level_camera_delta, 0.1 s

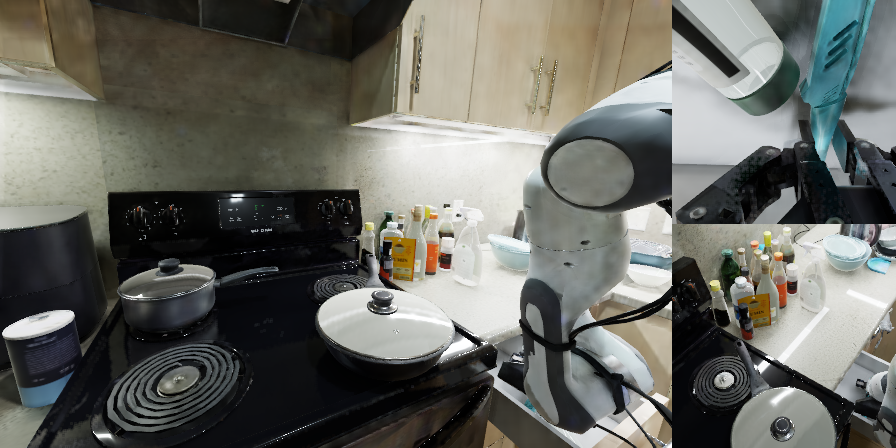R 517 525 575, 34 86 38, -64 -9 76, 21. Camera 365, 0 20 98, 100 -2 0

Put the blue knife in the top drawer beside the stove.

R498507521504500502479
